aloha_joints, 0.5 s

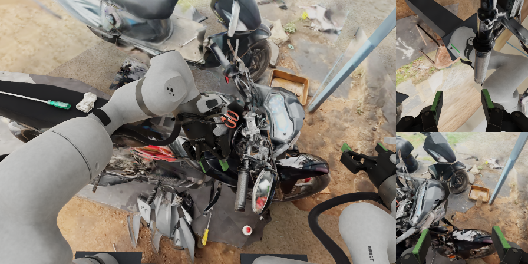R joints -9 -69 -38 -172 -3 156 -37, 351 -498 1186, 83 3 -56, 2 -100 -2, 91. L joints -26 1 -5 -115 -43 89 2, 295 -93 1144, -65 -40 -65, -13 -78 61, 62. Camera 56 -46 1915, 41 1 -91, 1 -100 0
[-0.455, 0.026, -0.089, -2.011, -0.743, 1.552, 0.041, 0.69, -0.150, -1.203, -0.669, -3.008, -0.055, 2.731, -0.649, 1.00]

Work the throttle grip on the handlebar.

[-0.491, 0.023, -0.124, -2.023, -0.832, 1.618, -0.008, 0.68, -0.150, -1.203, -0.669, -3.008, -0.055, 2.731, -0.649, 1.00]
